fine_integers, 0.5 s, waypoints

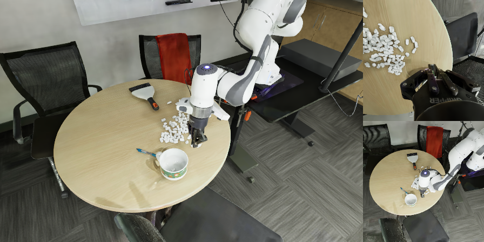R 683 267 108, 10 5 -99, 11 99 6, 12. Camera 1023 710 776, -38 -61 -69, -86 52 1
68263,26711,10765,1711,30363,839,1234

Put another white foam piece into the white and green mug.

74721,27195,13571,-2898,29203,753,40
